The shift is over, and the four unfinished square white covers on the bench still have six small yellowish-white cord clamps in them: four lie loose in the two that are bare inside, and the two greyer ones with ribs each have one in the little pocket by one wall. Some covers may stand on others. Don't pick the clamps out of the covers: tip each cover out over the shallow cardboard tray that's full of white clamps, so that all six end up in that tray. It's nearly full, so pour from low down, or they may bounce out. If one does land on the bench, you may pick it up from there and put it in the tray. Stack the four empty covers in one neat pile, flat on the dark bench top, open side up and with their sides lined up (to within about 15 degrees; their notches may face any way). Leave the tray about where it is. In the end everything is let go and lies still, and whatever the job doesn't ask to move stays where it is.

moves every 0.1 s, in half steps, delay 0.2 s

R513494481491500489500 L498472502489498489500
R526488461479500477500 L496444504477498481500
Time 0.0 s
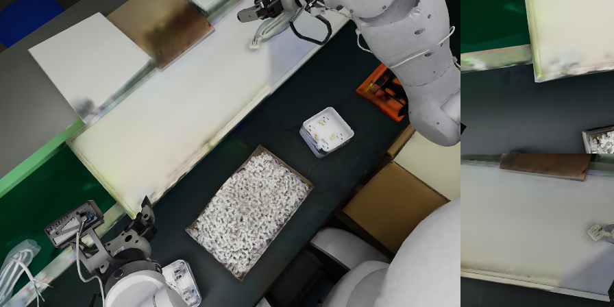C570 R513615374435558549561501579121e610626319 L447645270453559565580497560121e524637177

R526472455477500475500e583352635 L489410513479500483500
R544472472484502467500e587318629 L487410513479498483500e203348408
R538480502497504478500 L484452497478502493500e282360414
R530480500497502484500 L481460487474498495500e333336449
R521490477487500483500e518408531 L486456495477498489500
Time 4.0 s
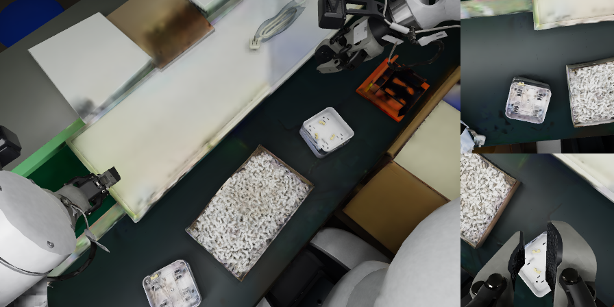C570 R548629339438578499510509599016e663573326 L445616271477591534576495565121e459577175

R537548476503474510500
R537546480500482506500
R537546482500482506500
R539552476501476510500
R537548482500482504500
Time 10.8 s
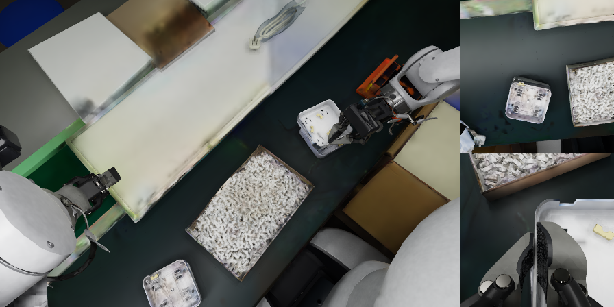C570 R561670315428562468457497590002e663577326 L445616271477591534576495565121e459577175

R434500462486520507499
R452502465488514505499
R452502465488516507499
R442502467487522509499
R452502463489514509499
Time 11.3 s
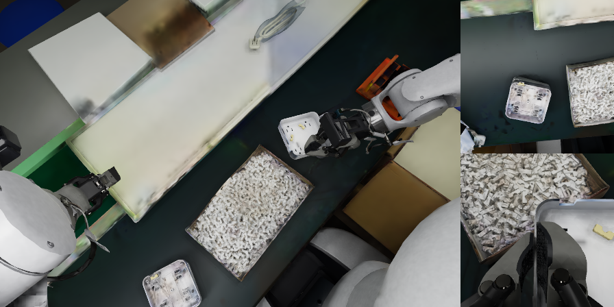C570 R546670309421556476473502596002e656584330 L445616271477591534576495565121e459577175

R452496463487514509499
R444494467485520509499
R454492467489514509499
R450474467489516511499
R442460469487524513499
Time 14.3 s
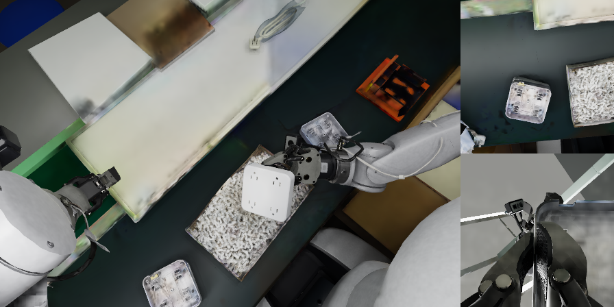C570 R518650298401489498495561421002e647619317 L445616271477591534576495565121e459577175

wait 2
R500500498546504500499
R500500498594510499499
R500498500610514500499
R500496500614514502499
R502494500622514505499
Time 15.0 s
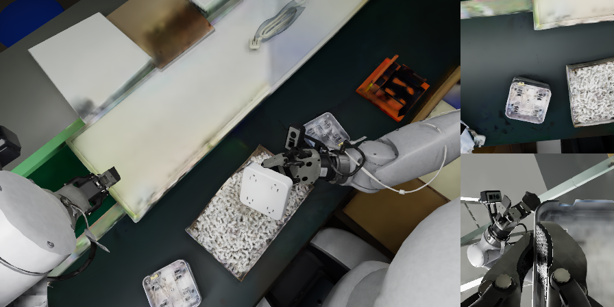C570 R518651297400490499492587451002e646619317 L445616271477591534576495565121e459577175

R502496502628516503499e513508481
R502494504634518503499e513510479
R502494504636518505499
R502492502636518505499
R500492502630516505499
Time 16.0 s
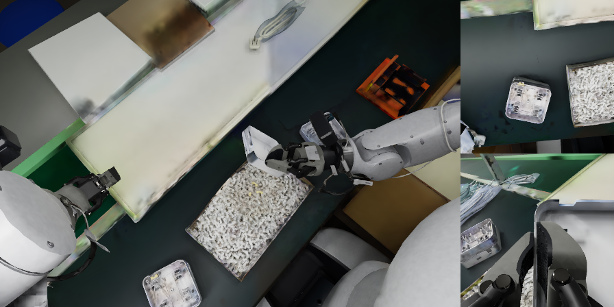C570 R521653300401495490489535593002e649614320 L445616271477591534576495565121e459577175

R527528554525476483499
R525530553525476483499
R523532551525476481499
R521534549525476483499
R521536549525476483499
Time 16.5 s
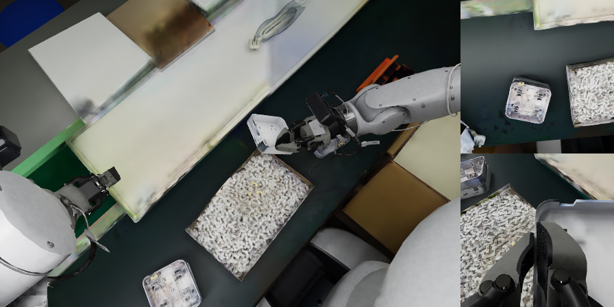C570 R528661311407515468471519594002e650604327 L445616271477591534576495565121e459577175

R519540547525476483499
R518540541523476483499
R514544537523476483499
R514550533523476483499
R511550527523476483499
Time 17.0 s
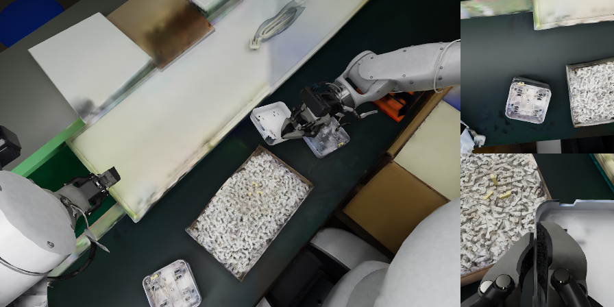C570 R534671321420538453452506587002e646603330 L445616271477591534576495565121e459577175

R507546518519478485499
R501530512513484491499
R500526506508490492499
R500526502506492494499
R500526500506494496499
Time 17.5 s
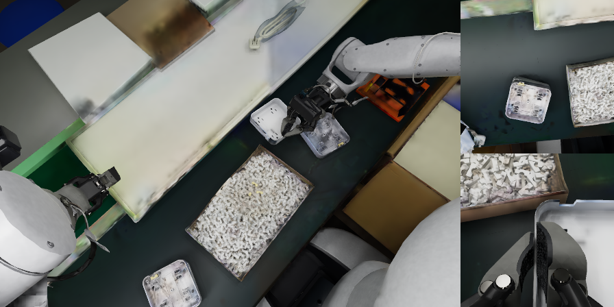C570 R537682326435555448437500578002e638606332 L445616271477591534576495565121e459577175

R500520500504494496499e481490513
R500516500504496496499e481486515
R500514504504496496499
R500514502504496498499
R502516500504494498499
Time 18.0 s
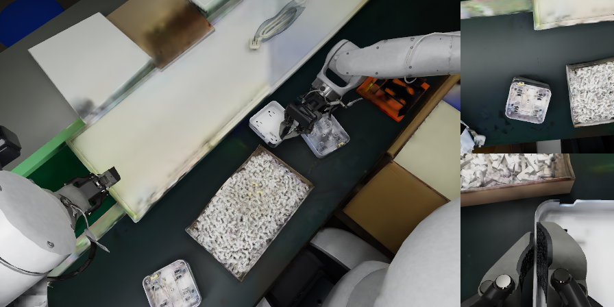C570 R537688326439559447434499575002e634605334 L445616271477591534576495565121e459577175

R500512500
R500506500e489490509
Re494488508
hold
hold
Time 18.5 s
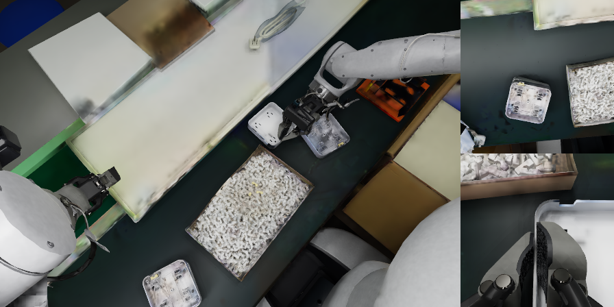C570 R537690326441561447432498573002e632605334 L445616271477591534576495565121e459577175

hold
R502500502500500498514
R502500500500500498514
R500476500500500500511
R500452498
R523440517500508500500e542450510
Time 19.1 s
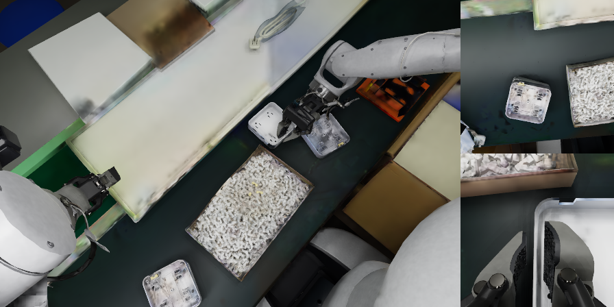C570 R538690326442561447432498573014e632604335 L445616271477591534576495565121e459577175

R546442537502516500500e560440505
R568466548502516498500
R566480544500514500500
R562492539500512498500
R539498522502506498500
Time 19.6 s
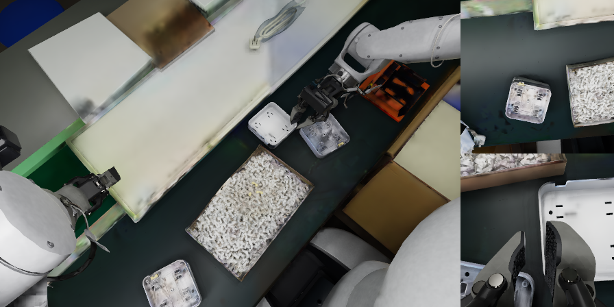C570 R546678333437561452438498579015e643594336 L445616271477591534576495565121e459577175

R531500518500504500500
R531498518500506500500
R535502522500506498500
R527500515
R523500511500504498500
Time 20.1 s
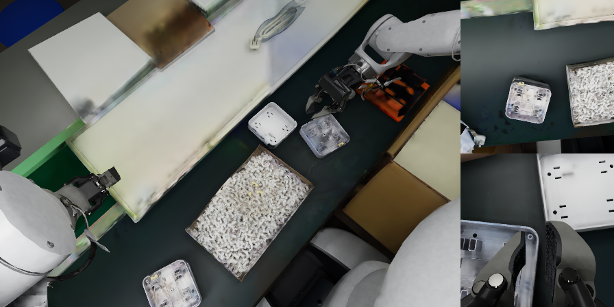C570 R556677339434561456443498582015e649590334 L445616271477591534576495565121e459577175

R520500509
R516500509
R514500507
R514502507500502500500
R514502507
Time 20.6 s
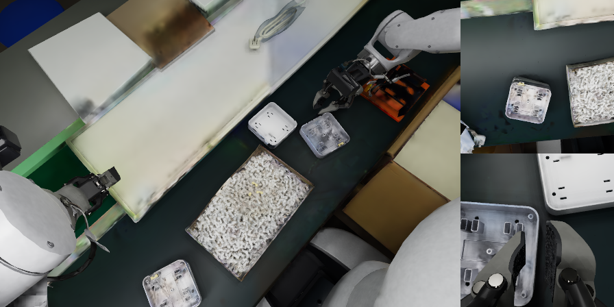C570 R560676342433561458445497584015e651588333 L445616271477591534576495565121e459577175

R512502505
R506502502
hold
hold
hold
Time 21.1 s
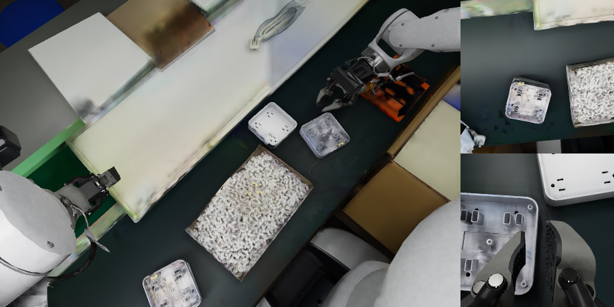C570 R562676343432561459446497584015e652587333 L445616271477591534576495565121e459577175

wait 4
R496512496500508500500
R492524492500514500500
R493536486498508498500
R491538489
R486534493
R490528493
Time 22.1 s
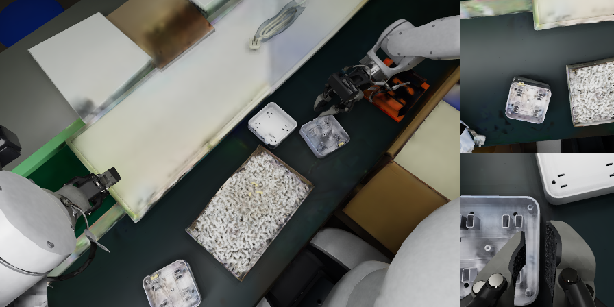C570 R561682342431562462451498587015e652589333 L445616271477591534576495565121e459577175

R492524494
R494518498
R494516498
R494514498
R494514498
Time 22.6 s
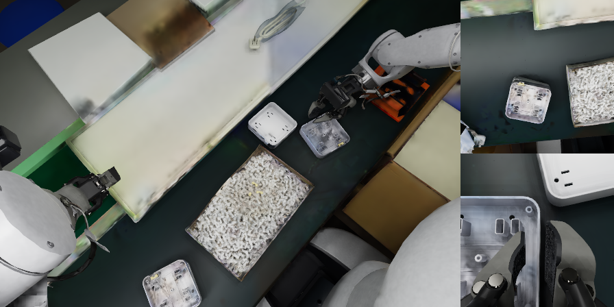C570 R559688340431562462451498587015e648593333 L445616271477591534576495565121e459577175

R494514498
R494510500
R496504500
hold
hold
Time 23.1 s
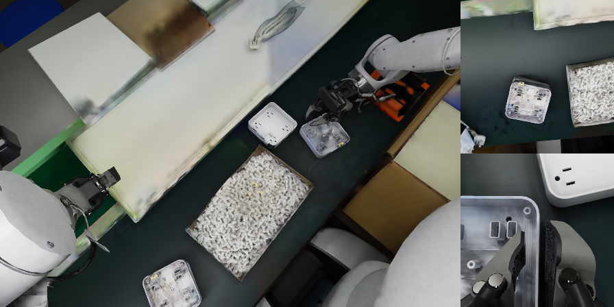C570 R558691340431562462451499587015e646595333 L445616271477591534576495565121e459577175

hold
R500498500500500502486
R500498500500500502486
R502500500500500500494
hold
R502474500
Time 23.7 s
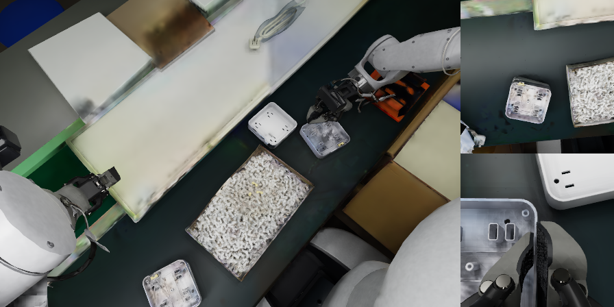C570 R558691340430561462451498587002e647595333 L445616271477591534576495565121e459577175

R502446500
R496424504
R494422506
R496450504
R496478504
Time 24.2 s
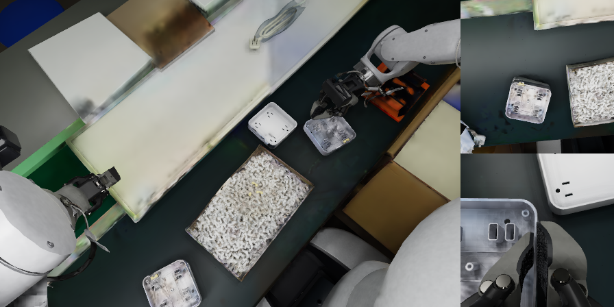C570 R559681339431562462451499587002e650590333 L445616271477591534576495565121e459577175

R498494502
R496494500
R496494500
R496494500
R498496502
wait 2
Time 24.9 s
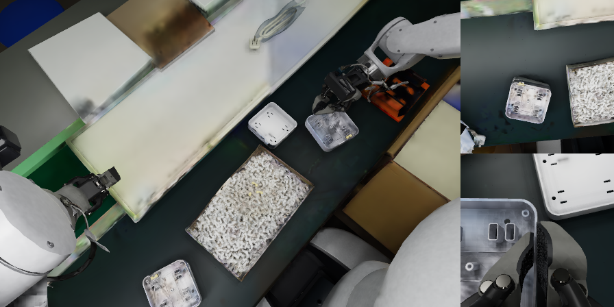C570 R558677340431562462451498587002e652587332 L445616271477591534576495565121e459577175

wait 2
R485490475500504500499
R473478450
R479480453500502500499
R479492453500504500499
R471500444500506500499
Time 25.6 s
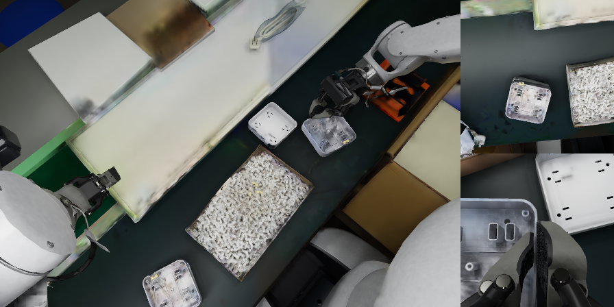C570 R555674335430561464453498588002e654586332 L445616271477591534576495565121e459577175

R466502426498504500499
R477502445
R477502445498502500499
R471504442498506500499
R466502422496504500499
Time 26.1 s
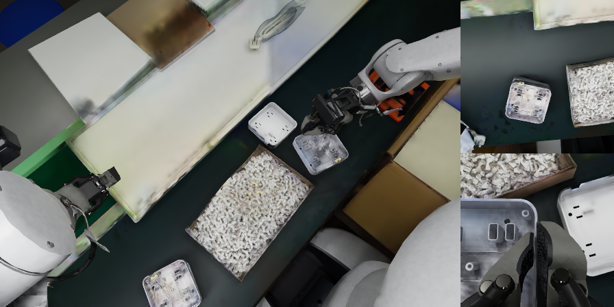C570 R547674323428562468457497590002e654587332 L445616271477591534576495565121e459577175

R477502443
R475500443500502506499
R469502440501504510499
R466502420499500512499
R477502441500498508499
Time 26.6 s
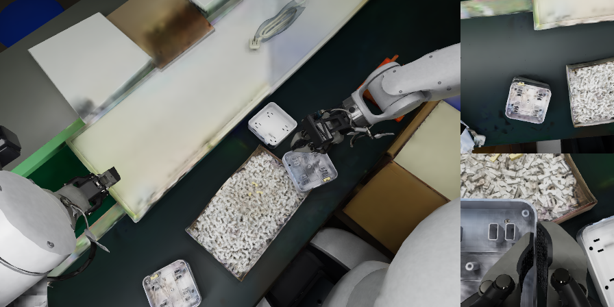C570 R540673311425560472462495592002e652590332 L445616271477591534576495565121e459577175

R477496443499498510499
R471492440503500516499
R466490424501500518499
R479496443499498510499
R473470434501498514499
